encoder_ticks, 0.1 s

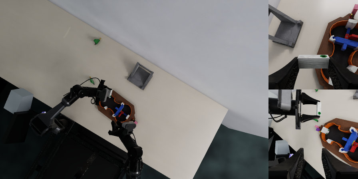R joints 26 73 -61 48 49 -8, 243 -41 290, 27 77 -58, 33 -64 -69, 32. L joints -15 97 -73 -36 50 83, 370 102 199, 31 -54 -79, -95 -25 -20, 53. Camera 399 -84 1314, 7 5 -100, 50 -86 -1
2346,2880,1355,2590,2610,1957,32,1879,3149,1218,1636,2614,2992,53

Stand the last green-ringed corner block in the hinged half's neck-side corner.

2346,2880,1355,2590,2609,1958,33,1843,3090,1257,1584,2600,3051,11
